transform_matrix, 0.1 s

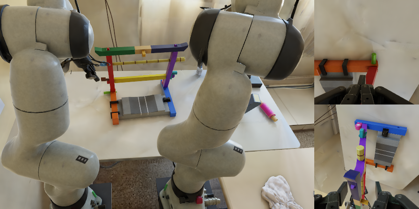R 512 -304 382, 17 63 -76, -95 -11 -30, 53. L 567 146 146, 2 -38 -92, 100 7 -1, 0. Camera -317 -1 922, 66 -13 -74, -12 -99 7
right matrix: 0.275 -0.947 0.169 0.512 -0.769 -0.111 0.630 -0.304 -0.578 -0.303 -0.758 0.382; gripper: 0.053
left matrix: -0.066 0.998 0.021 0.567 0.922 0.069 -0.380 0.146 -0.381 -0.006 -0.925 0.146; gripper: 0.000

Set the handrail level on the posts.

right matrix: 0.369 -0.898 0.239 0.521 -0.712 -0.107 0.694 -0.319 -0.598 -0.426 -0.679 0.347; gripper: 0.052
left matrix: -0.067 0.998 0.021 0.564 0.922 0.070 -0.381 0.149 -0.381 -0.006 -0.924 0.146
